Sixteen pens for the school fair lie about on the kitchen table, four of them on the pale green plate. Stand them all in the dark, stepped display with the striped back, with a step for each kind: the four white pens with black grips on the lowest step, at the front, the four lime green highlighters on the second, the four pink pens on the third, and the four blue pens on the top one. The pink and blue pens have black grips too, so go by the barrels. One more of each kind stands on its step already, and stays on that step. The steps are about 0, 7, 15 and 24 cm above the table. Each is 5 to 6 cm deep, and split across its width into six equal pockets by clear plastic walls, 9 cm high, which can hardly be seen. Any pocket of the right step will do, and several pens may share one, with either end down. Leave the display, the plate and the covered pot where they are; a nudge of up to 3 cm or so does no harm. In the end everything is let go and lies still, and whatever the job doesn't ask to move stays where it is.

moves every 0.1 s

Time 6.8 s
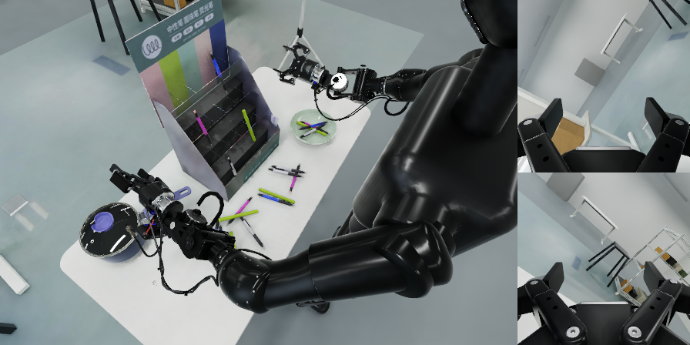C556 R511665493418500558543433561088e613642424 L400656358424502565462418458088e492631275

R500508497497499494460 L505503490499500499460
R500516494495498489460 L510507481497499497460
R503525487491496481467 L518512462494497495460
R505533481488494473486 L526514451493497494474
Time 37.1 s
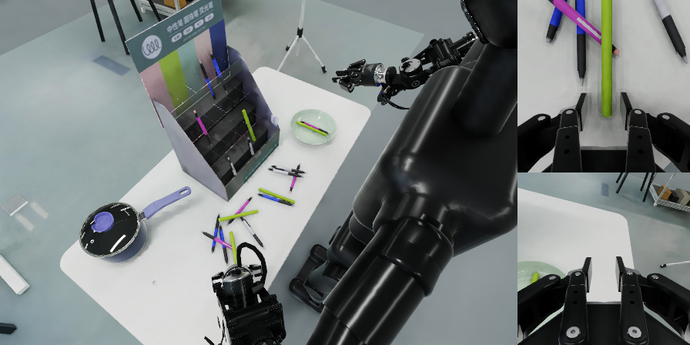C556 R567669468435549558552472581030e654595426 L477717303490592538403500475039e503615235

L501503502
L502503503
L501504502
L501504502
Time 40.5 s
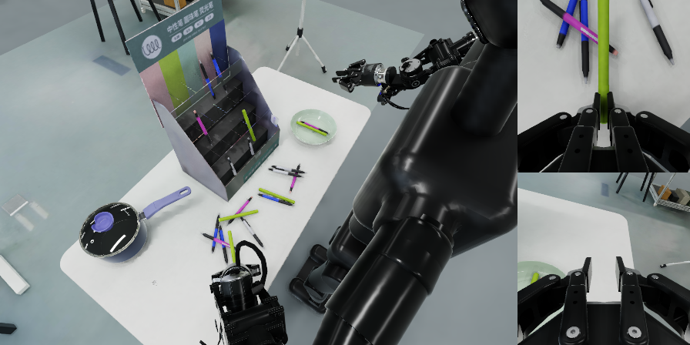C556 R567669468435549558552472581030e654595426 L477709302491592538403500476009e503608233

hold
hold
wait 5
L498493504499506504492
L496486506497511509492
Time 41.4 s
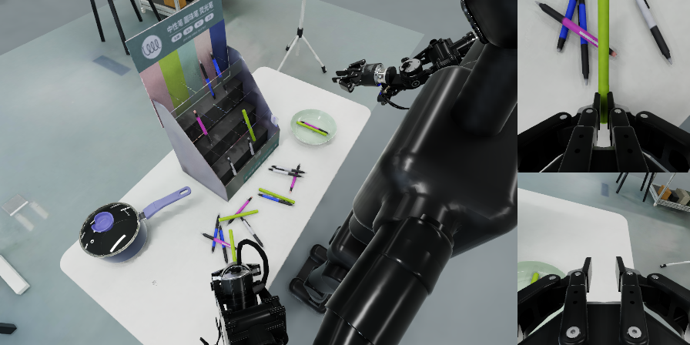C556 R567669468435549558552472581030e654595426 L477708303490592538402498479009e503607233

L490477516496519516492
L486471525496525520492
L483468537497526522492
L482469541497526523492
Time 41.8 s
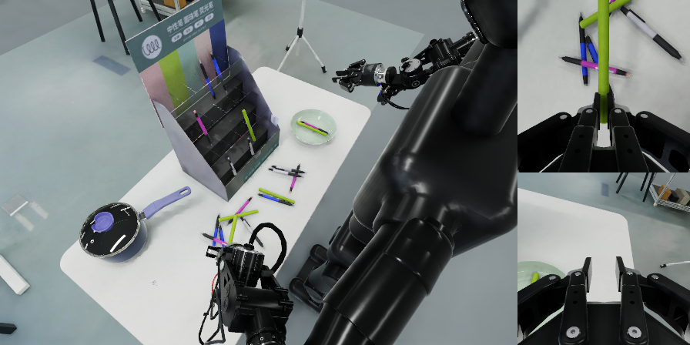C556 R567669468435549558552472581030e654595426 L470696313475589538407467517009e500605236

L484469548498526523492
L485469550498525523492
L487468553498525523492
L487467554498525523492
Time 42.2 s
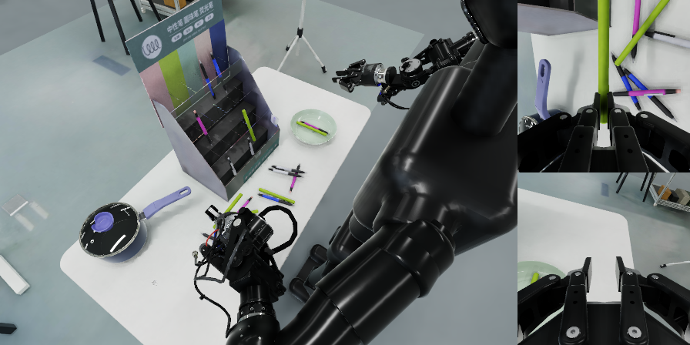C556 R567669468435549558552472581030e654595426 L464684332461580545436441549009e493607244

L489467554498524524492
L490467554497523525492
L493466555496523526492e481490538
L495465556497523527492e482486540
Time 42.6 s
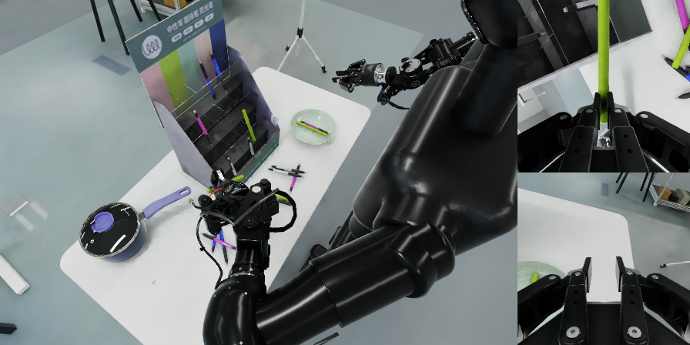C556 R567669468435549558552472581030e654595426 L461672353451567556481430568009e486606258

L497463557497522528492
L500464556496521527492
L505465556495520528492
L507466554495520529492
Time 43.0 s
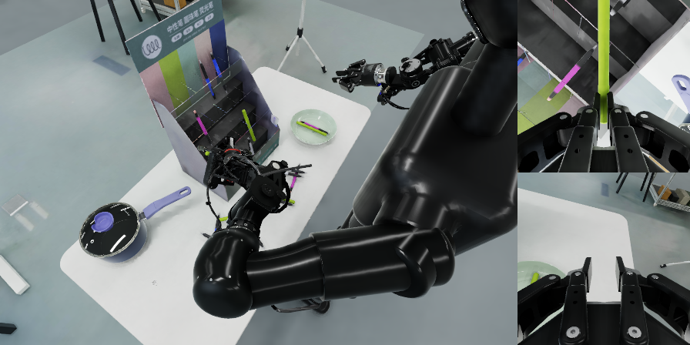C556 R567669468435549558552472581030e654595426 L461659374445550567530437572009e482600274

L510468554496520529492
L510470551496518529492
L512474548495518529492e505480544
L513477545494518530492e508480541
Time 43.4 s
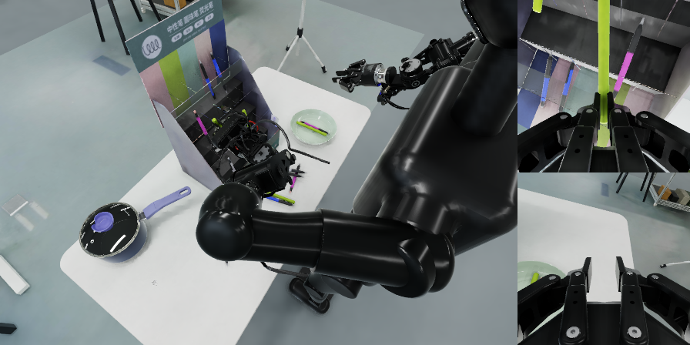C556 R567669468435549558552472581030e654595426 L464648393447532578570465562009e483594290

L511485537495516528492
L510494528496513524492
L507503517496510518492
L506504512497508514492
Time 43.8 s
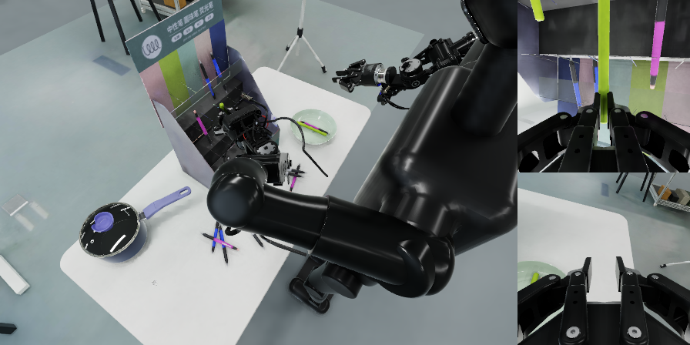C556 R567669468435549558552472581030e654595426 L467646402452521585586493550009e486593300

L504516505498504506492
L503527502
L504541499496500496492e500529501
L505549499494501493492e500532498
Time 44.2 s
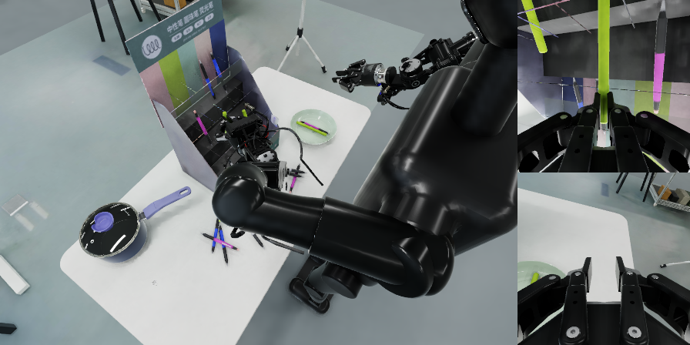C556 R567669468435549558552472581030e654595426 L468658403454525586588495548009e486600302

L504544498495500492492
L503536497495500494492
L504524500497501496492
L502518500498500497492
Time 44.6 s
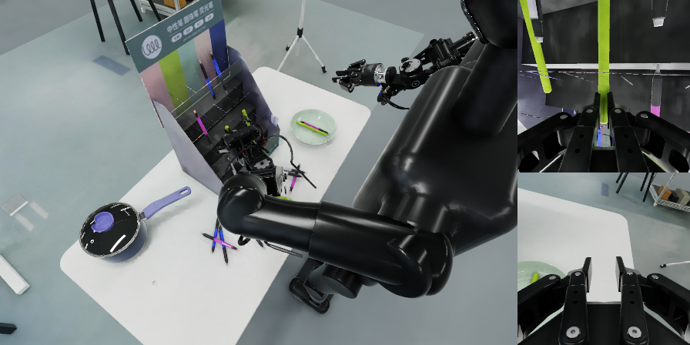C556 R567669468435549558552472581030e654595426 L469672402457533584587491549009e487607302

L502509501
L502503501
hold
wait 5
L500500500500500500515
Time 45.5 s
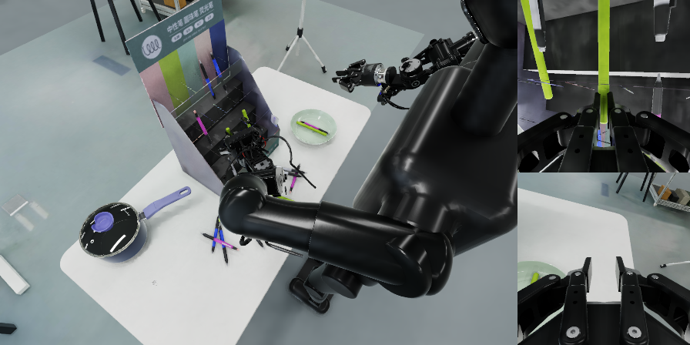C556 R567669468435549558552472581030e654595426 L469673402457534584587491549010e487608303

L500500500500500500515
L500500500500500500512
hold
hold
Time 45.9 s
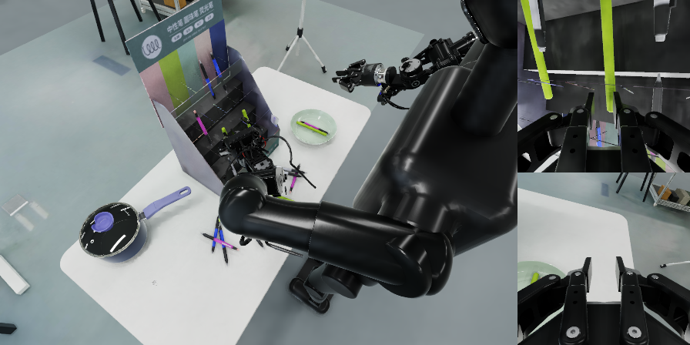C556 R567669468435549558552472581030e654595426 L469673402457534584587491549023e487608302

hold
hold
L504491492
L508483484
L506489476496491492500
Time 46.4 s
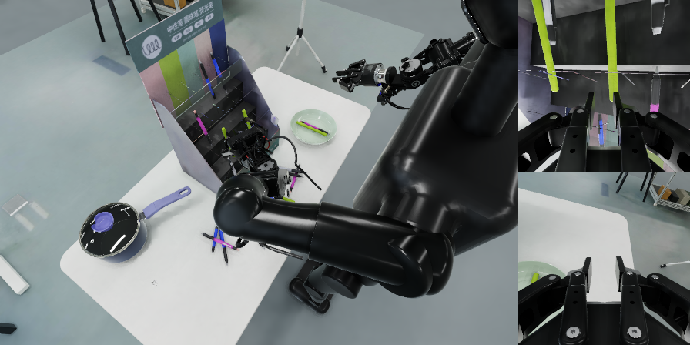C556 R567669468435549558552472581030e654595426 L471670398456537582585489551023e486604301

L503500470491482483500
L506511468490480480511
L506520466490478480511
L509523466489478482507e512470527
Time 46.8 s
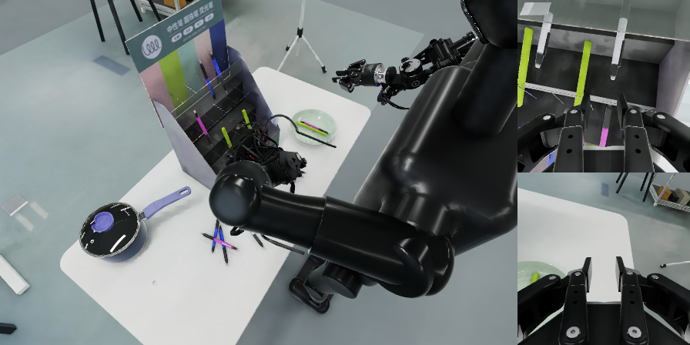C556 R567669468435549558552472581030e654595426 L473679382448564557557477579033e486596303

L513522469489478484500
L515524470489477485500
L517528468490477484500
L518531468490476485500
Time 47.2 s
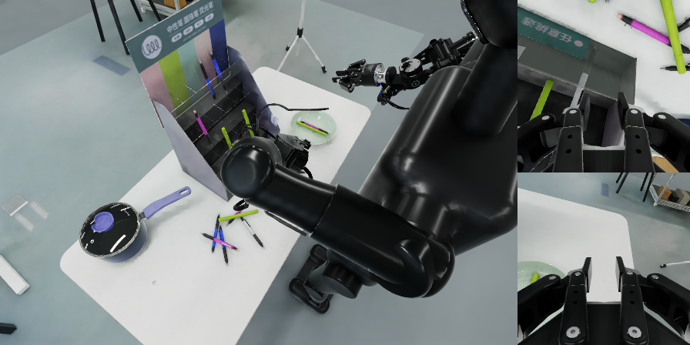C556 R567669468435549558552472581030e654595426 L480691367451583526520481596034e491592311

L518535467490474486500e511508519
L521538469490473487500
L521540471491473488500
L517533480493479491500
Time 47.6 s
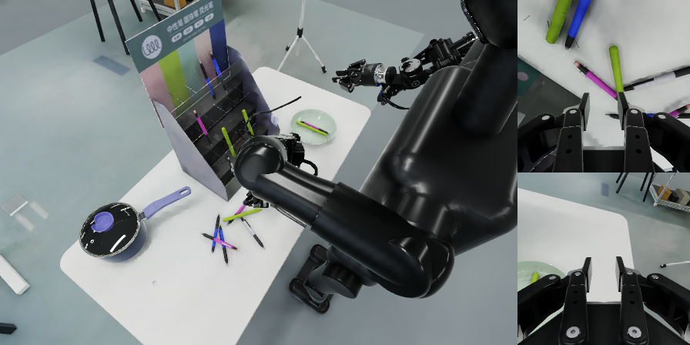C556 R567669468435549558552472581030e654595426 L488706354464593497478495597034e494598317

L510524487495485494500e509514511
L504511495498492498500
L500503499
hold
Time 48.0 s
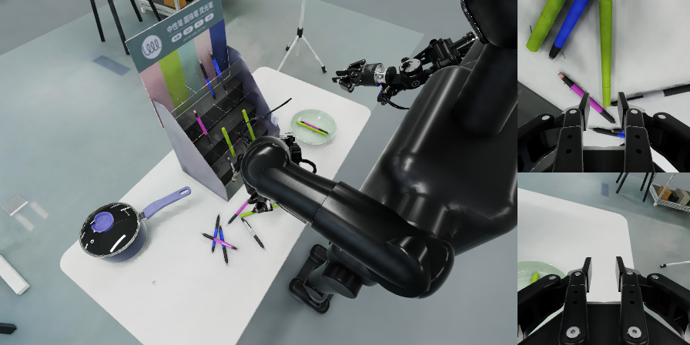C556 R567669468435549558552472581030e654595426 L489710352467594491468498595034e496601319

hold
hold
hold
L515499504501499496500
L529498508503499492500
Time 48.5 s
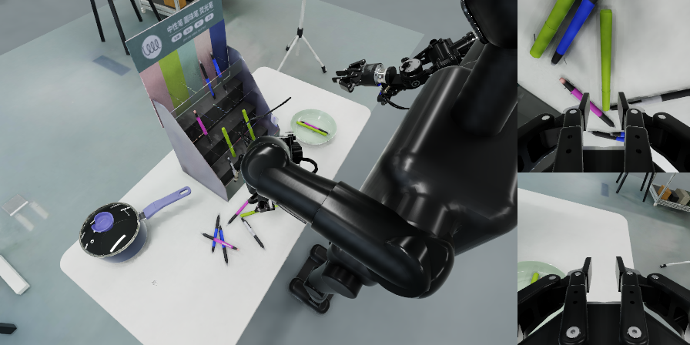C556 R567669468435549558552472581030e654595426 L494710353471595492467498595034e497602320

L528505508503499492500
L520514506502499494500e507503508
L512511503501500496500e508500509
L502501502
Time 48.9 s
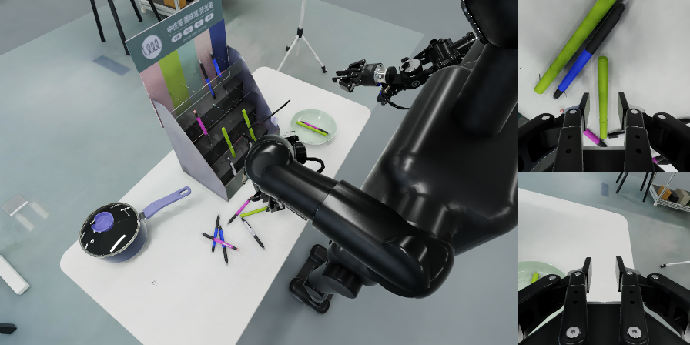C556 R567669468435549558552472581030e654595426 L501714355479598494466499594034e498603321

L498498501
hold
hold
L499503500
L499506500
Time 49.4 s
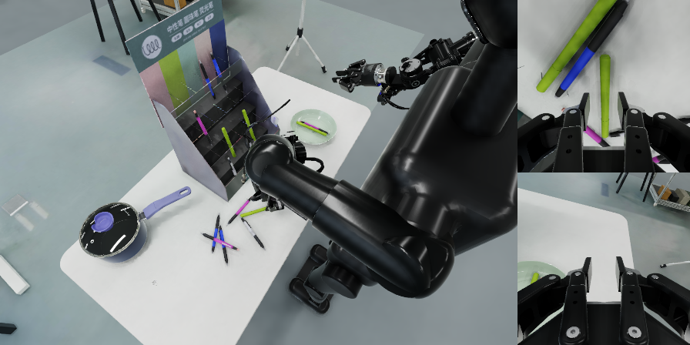C556 R567669468435549558552472581030e654595426 L501714355479598494466498594034e498602322

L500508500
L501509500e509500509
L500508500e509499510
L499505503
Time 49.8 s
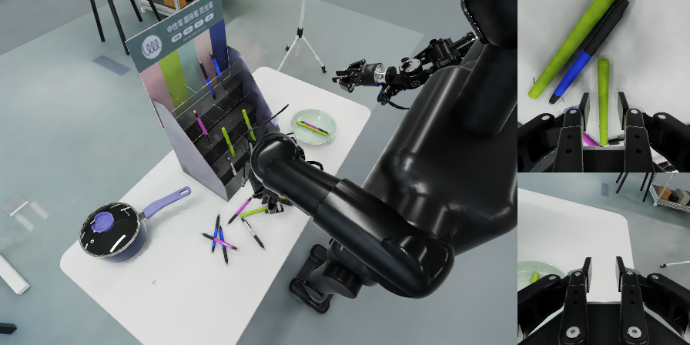C556 R567669468435549558552472581030e654595426 L501717355479598494466499594034e500603324

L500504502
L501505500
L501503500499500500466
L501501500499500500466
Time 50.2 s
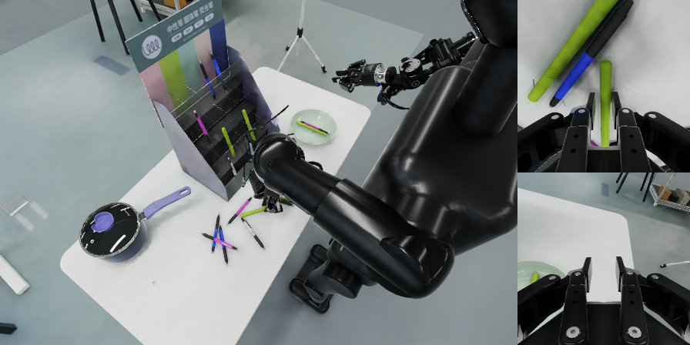C556 R567669468435549558552472581030e654595426 L501718355479597493466499594015e501604324

L501501500500500500480
L500501500500500500493
L500500500500500500493
L500500499500500500493
L500497499
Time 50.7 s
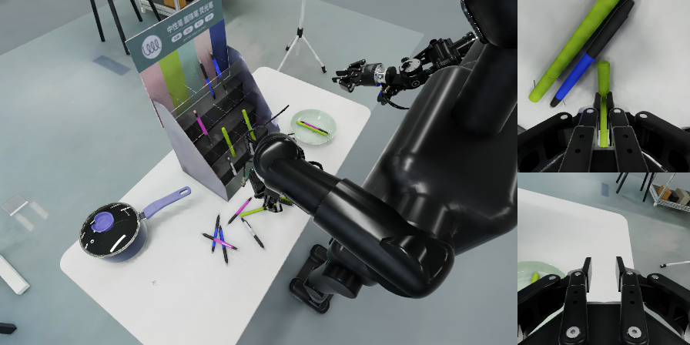C556 R567669468435549558552472581030e654595426 L501718355479597494466499594008e501604324

L501493500
L500490501
L499490501e502487504
L499490500e503486504
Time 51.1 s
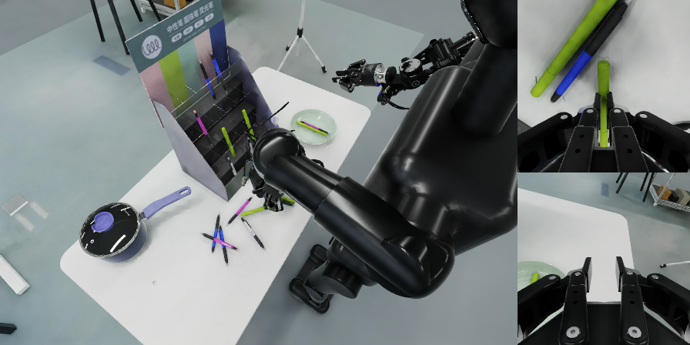C556 R567669468435549558552472581030e654595426 L501715355479598493466499594008e501601325

L498489502
L499494501
L499498501
hold
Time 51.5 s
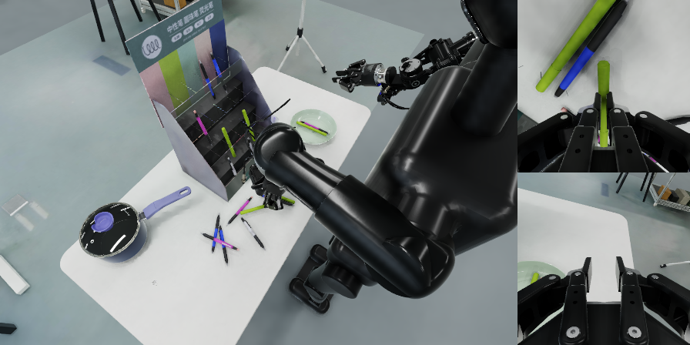C556 R567669468435549558552472581030e654595426 L501713355479597493466499594008e501598324

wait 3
L498491504505495498493
L497484507509491496493
L488471513516485494493
L484461519521480492493
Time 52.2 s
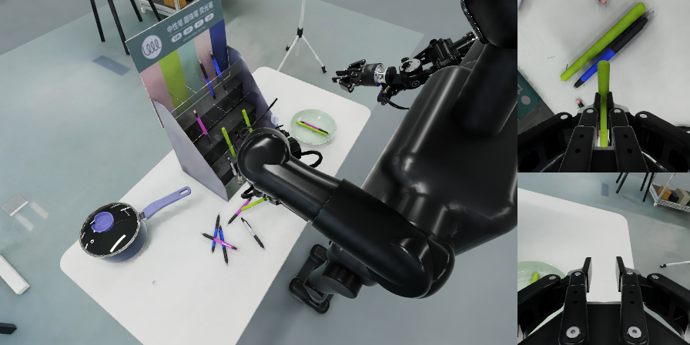C556 R567669468435549558552472581030e654595426 L500705361487599508452486586008e494593316

L477456521523477492493e476476456
L476457522523478492493e482479459
L475456523523479494493
L476456523524479493493
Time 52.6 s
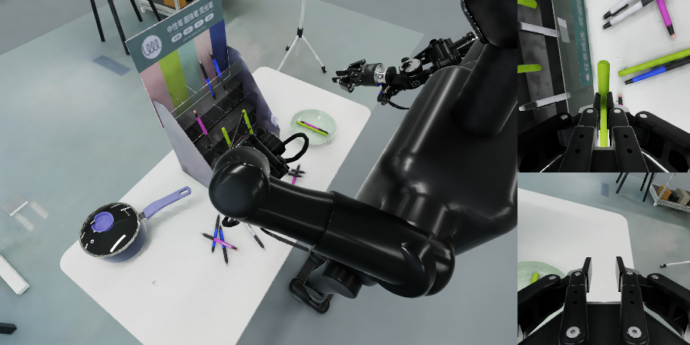C556 R567669468435549558552472581030e654595426 L491686372491592539426468558008e486587299

L476459521524479493493
L474462519523479493493
L474464519523479493493e495505473
L473465519523479494493e497508478
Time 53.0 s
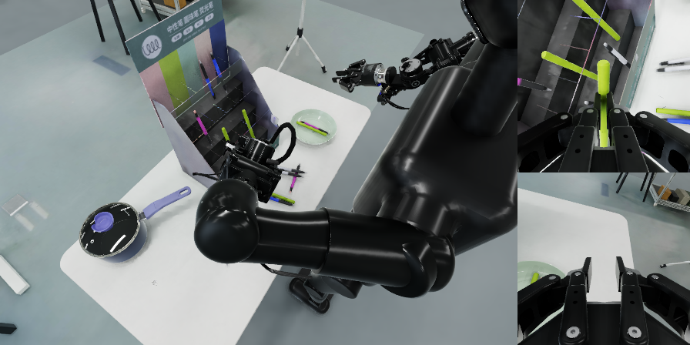C556 R567669468435549558552472581030e654595426 L480669382483574565410462520008e483589286

L474466517523480494493
L474469515524480494493
L474474512523479494493
L477479511523479493493
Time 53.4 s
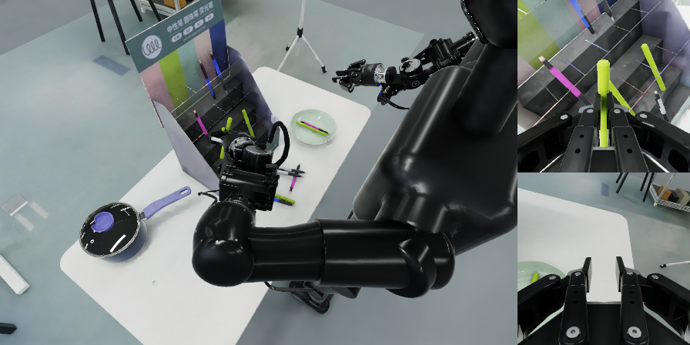C556 R567669468435549558552472581030e654595426 L468654389465549580407470478008e482596281

L480486509522480492493
L482493508522480492493
L486499505519481492493
L493505504516484493493
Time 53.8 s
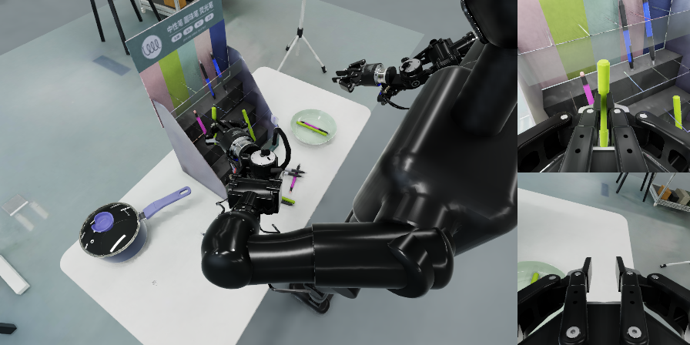C556 R567669468435549558552472581030e654595426 L461646393449527581414490449008e485612282

L495513499512486494493e551618489
L489524489511483491493e557598495
L492555484502487488493e547563497
L507574492495497487493
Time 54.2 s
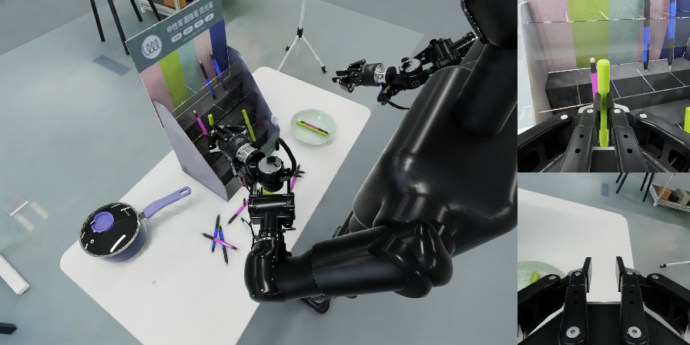C556 R567669468435549558552472581030e654595426 L459657392439525575423503437008e500642280

L507556497494500491493
L503538497495499493493
L503524499496500494493e514512503
L503518499497500496493e514512502
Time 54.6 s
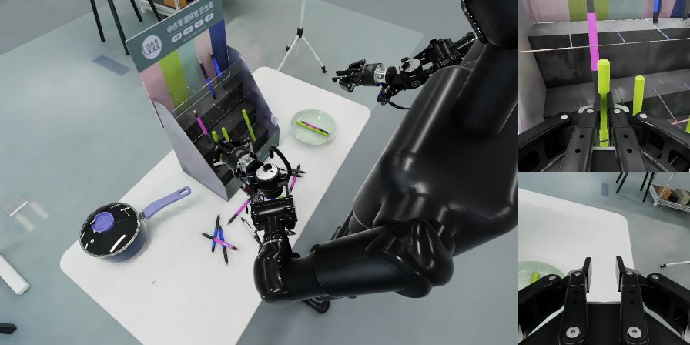C556 R567669468435549558552472581030e654595426 L460672391442536573423505436008e504646281

L503511500
L502505500
hold
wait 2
L501500500500500500516
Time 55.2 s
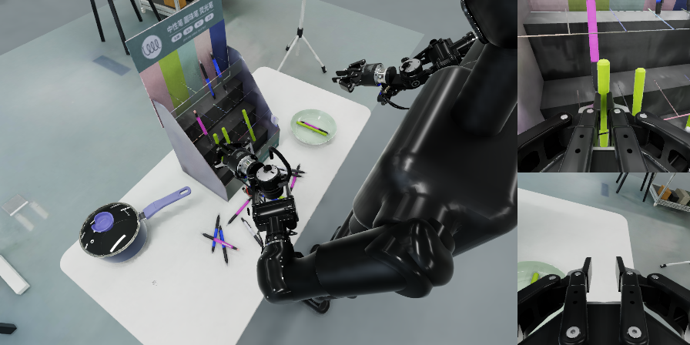C556 R567669468435549558552472581030e654595426 L460674391442537573424506436009e506647281

L501500500500500500516
L500500500500500500512
hold
hold
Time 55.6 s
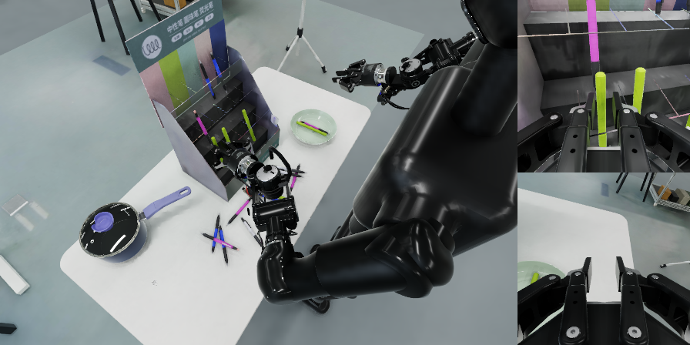C556 R567669468435549558552472581030e654595426 L460674391442537573424506436023e506648281

hold
hold
L506492494
L511484487
L515493477494511502500
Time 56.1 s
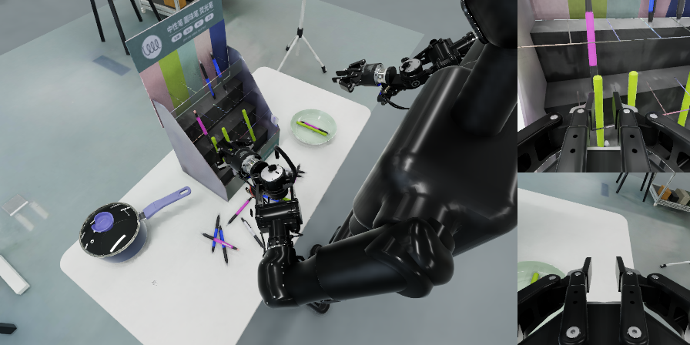C556 R567669468435549558552472581030e654595426 L465670388445537575421505439023e505647277

L517505470488522504500e488484454
L512520460484524506505e485474450
L512529456483524505505
L512534454481525505500
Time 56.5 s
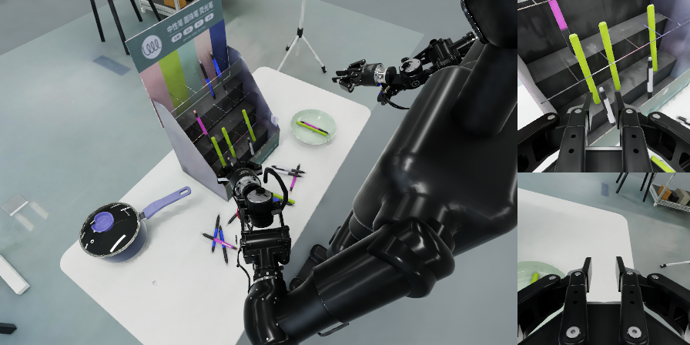C556 R567669468435549558552472581030e654595426 L474679374472552581404491473027e499636260

L509532454481525506500
L503533457481524505500
L498534461481524505500
L490534468482524505500
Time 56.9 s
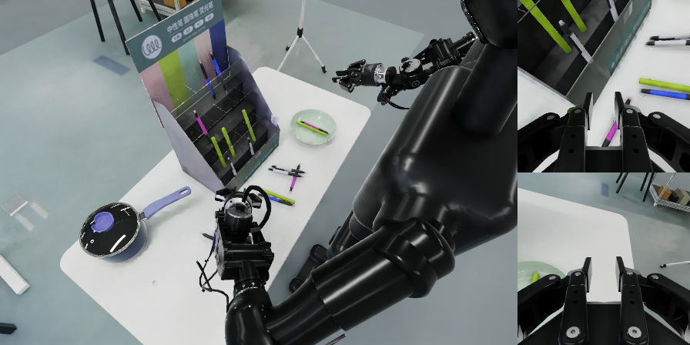C556 R567669468435549558552472581030e654595426 L478694357498572569403483515027e493624256

L486534472481523505500
L484532477481523506500
L487531483482524505500
L489523491486518504500
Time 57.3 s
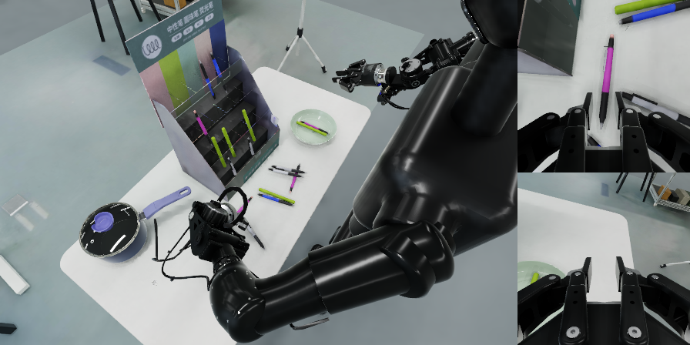C556 R567669468435549558552472581030e654595426 L474709346513589544415487551027e488621267

L494515499491512503500e489486536
L497505502496506502500
L495498503
L497498502
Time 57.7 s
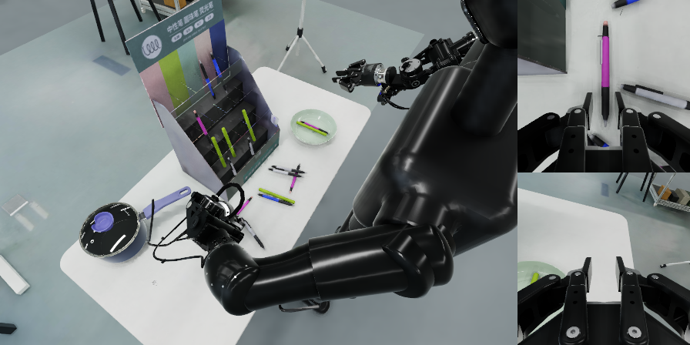C556 R567669468435549558552472581030e654595426 L473712346514591538420488558027e485617274

hold
hold
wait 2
L500503501
L499506501
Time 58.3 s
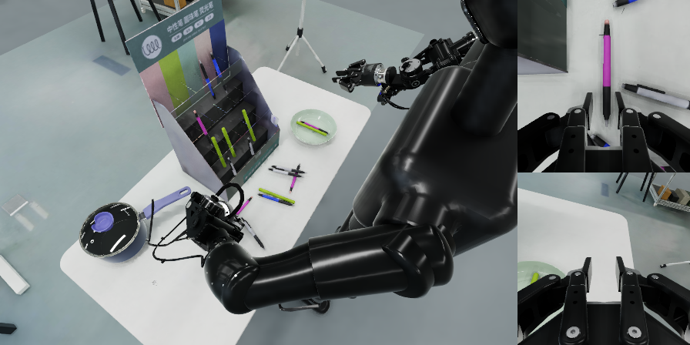C556 R567669468436549558552472581030e654595426 L472713347514591538420488558027e485618275

L500508500
L500509500e498497510
L500508500e498494511
L497504502
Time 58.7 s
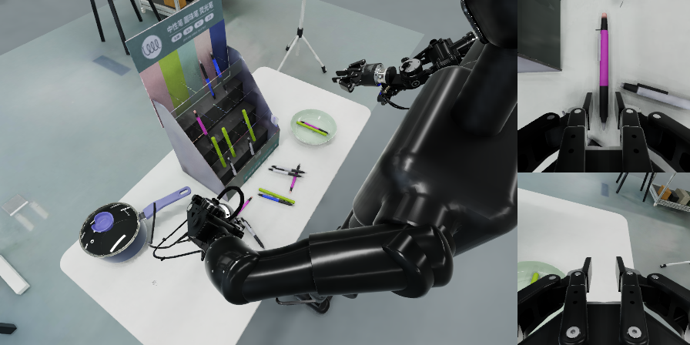C556 R567669468435549558552472581030e654595426 L473716347514591538420488558027e485617278

L498503502
L499504500
L500503499500500499485
L501502499500500499485e498493508
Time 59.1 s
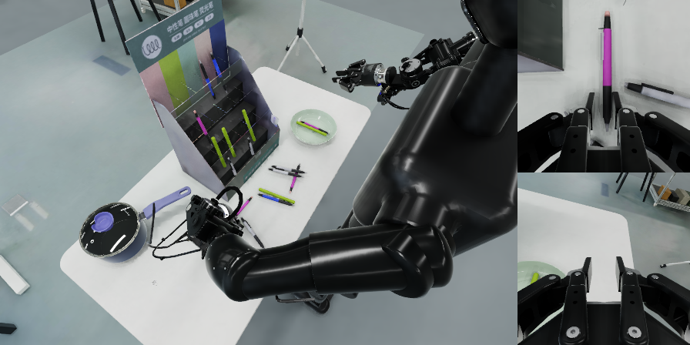C556 R567669468435549558552472581030e654595426 L473717347515591538419489558018e485618279

L500502500500500500491e497491509
L497499502
L499499501500500501487
L500500500500500500487
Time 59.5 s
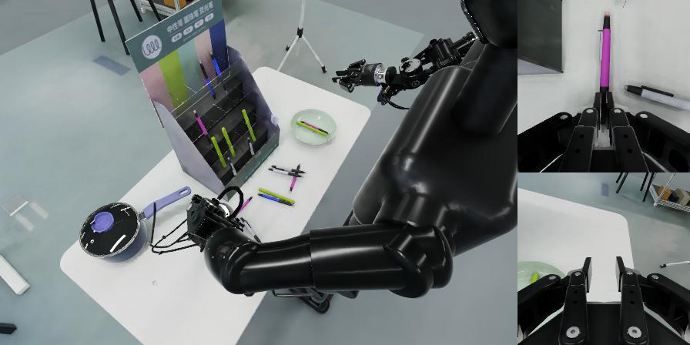C556 R567669468435549558552472581030e654595426 L473717347514591539420488558009e484616281

L499501498500500500493
L499501499500500500493
L500501499499500500493
L500497499
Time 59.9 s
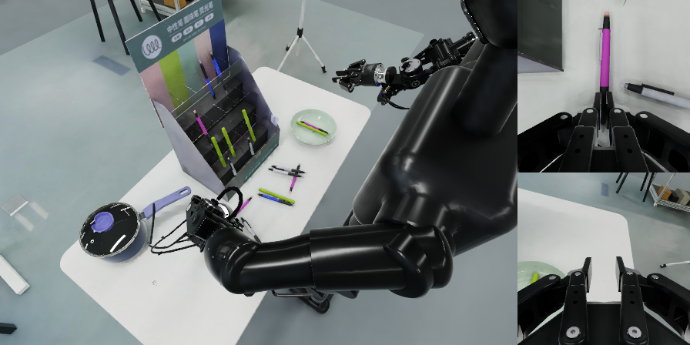C556 R567669468435549558552472581030e654595426 L472717347515591538420488558009e484615281

L501493499
L501490500
L499490500
L499490500e497485502
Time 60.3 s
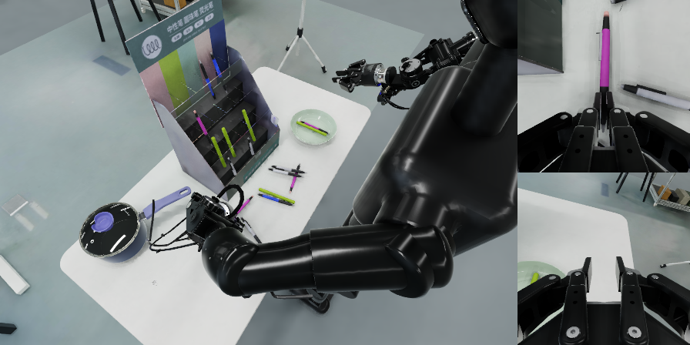C556 R567669468435549558552472581030e654595426 L473714346515591538420489558009e484613280

L500490500e496484503
L498492501
L498495502
L499498500
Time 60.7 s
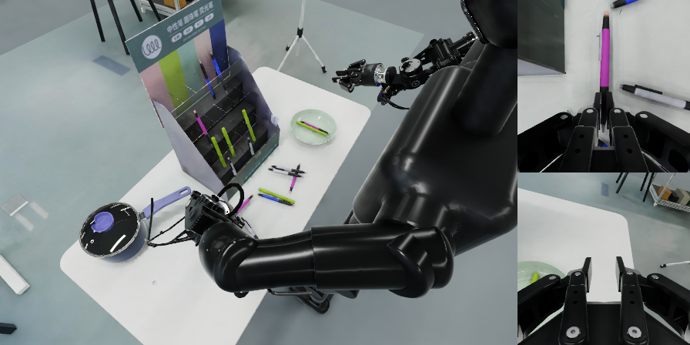C556 R567669468435549558552472581030e654595426 L473712346515591538420489559009e483609281

hold
hold
hold
L498488504500505505493
L497476506499511510493
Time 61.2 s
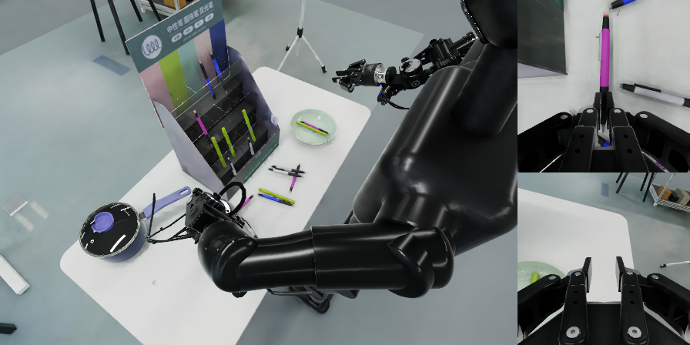C556 R567669468435549558552472581030e654595426 L473709347512592536424486563009e483606281

L492457518500518517493
L488445527501523523493
L487438536502524526493e503450518
L487439538501523526493e507451522
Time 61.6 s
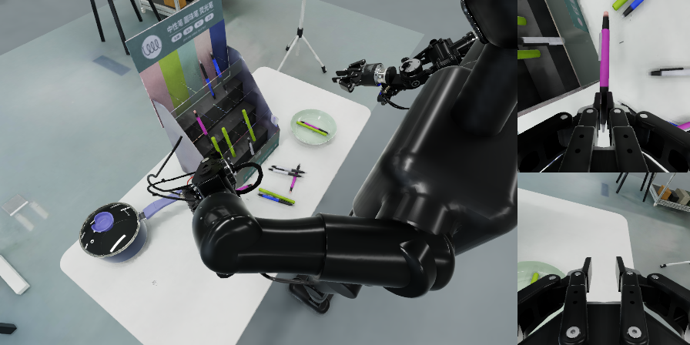C556 R567669468435549558552472581030e654595426 L468689356493593535455466582009e483590285

L488439544501524527493
L490441546502523527493
L492444545502523527493
L492445545502522528493e520465526
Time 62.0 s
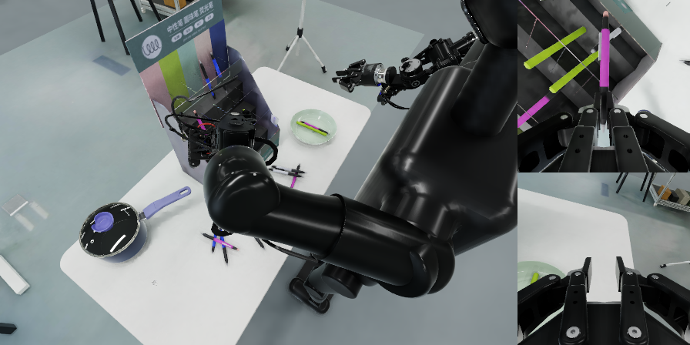C556 R567669468435549558552472581030e654595426 L463666374469585543500454589009e488576293

L494445544502521528493e523466526
L495444545501522528493
L496446544501522528493
L496448543501521529493
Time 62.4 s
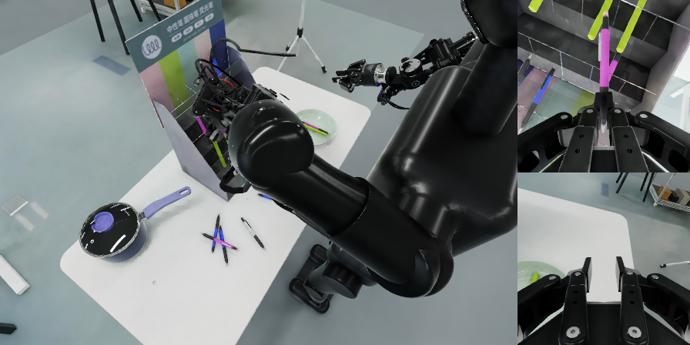C556 R567669468435549558552472581030e654595426 L460644392453567557545462581009e496565302

L497453541501520528493
L496456541501520528493
L496471533500518525493
L496483527500515522493
